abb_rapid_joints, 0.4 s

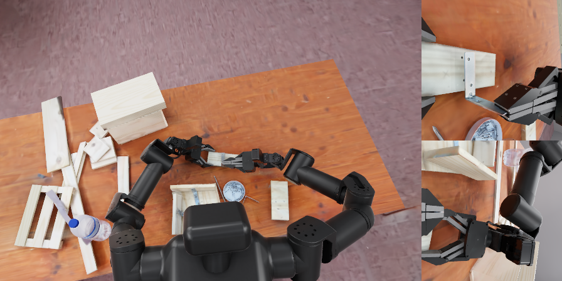R joints -47 -59 83 -96 -44 -21 33, 383 -70 92, 11 95 -28, 99 -8 12, 2. L joints -33 22 -42 -75 1 7 -72, 440 -9 18, -15 -81 -57, -98 19 -1, 64. Camera -10 0 1226, 41 -1 -91, -7 -100 -2
T_ROB_R: MoveAbsJ [-47.2,-58.7,83.4,-96.3,-43.7,-21.2,33.0], vmax, fine, tool0;
T_ROB_R: g_MoveTo 1.5;
T_ROB_L: MoveAbsJ [-33.4,22.0,-41.5,-74.6,1.0,7.2,-71.9], vmax, fine, tool0;
T_ROB_L: g_MoveTo 64.1;

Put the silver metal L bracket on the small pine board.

T_ROB_R: MoveAbsJ [-45.9,-58.3,83.2,-96.6,-48.8,-18.6,30.1], vmax, fine, tool0;
T_ROB_R: g_MoveTo 0.0;
T_ROB_L: g_MoveTo 23.5;
